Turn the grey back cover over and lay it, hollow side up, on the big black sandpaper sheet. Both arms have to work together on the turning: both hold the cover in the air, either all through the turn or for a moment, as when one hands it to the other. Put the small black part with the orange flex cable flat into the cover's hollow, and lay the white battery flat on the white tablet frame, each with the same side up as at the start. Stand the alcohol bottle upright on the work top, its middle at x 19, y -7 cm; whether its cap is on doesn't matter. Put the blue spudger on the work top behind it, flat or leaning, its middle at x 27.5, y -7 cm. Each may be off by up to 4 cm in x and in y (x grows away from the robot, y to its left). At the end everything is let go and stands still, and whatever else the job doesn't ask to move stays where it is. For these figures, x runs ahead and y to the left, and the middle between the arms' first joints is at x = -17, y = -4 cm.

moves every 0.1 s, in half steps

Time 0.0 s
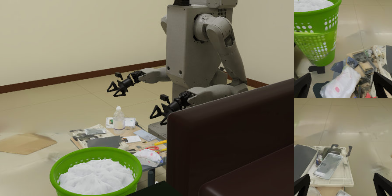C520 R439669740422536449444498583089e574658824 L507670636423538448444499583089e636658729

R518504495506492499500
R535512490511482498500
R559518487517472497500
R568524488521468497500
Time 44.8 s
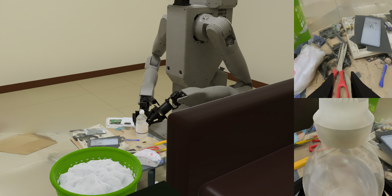C520 R490709705492530405400500508088e516648854 L497686665423556469463500593025e641658719

hold
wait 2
R503492524504500501500
R504486548507500500500
R504480570510500499500
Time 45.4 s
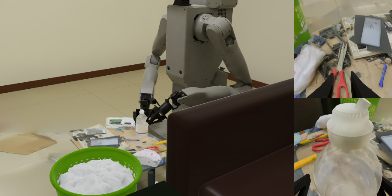C520 R491706707493531405400500507088e516646857 L497686665423556469463500593025e641658719

R499486581516500498500
R501486575516500498500
R486488568516500498500
R472494568520500499500
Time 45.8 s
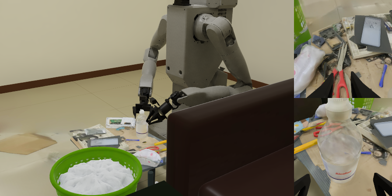C520 R489704723493543410400501508088e511634869 L497686665423556469463500593025e641658719

R468498563519498501500
R460498560519498501500
R459502562522500500500e476454529
R461502558520498499500e478458526
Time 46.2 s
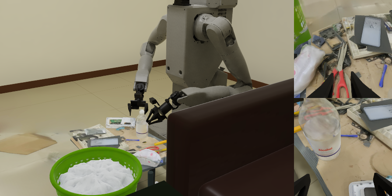C520 R480704735493555417400499508088e505625875 L497686665423556469463500593025e641658719

R464502558520498499500
R464506558521498497500
R465502553518500498500
R472498534512500501500
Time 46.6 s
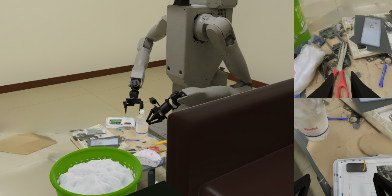C520 R473705745493565424400499508088e500618878 L497686665423556469463500593025e641658719

R482500527510498499468
R485500526511498498468
R483498525508500498480
R481496521507500500500
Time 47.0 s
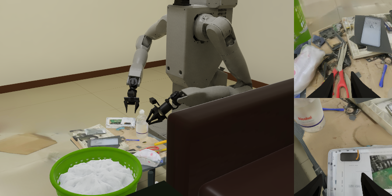C520 R470706750494570429400500508054e497614880 L497686665423556469463500593025e641658719

R483498518507500500500
R490500515
R492498512503500499500
R491500513504500501500
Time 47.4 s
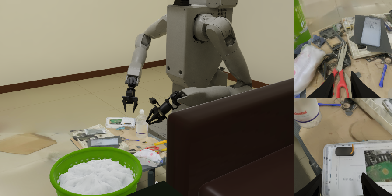C520 R468706752494572431400499508055e496611880 L497686665423556469463500593025e641658719

R491500513506500499500
R492500512
R496498507
R496498502
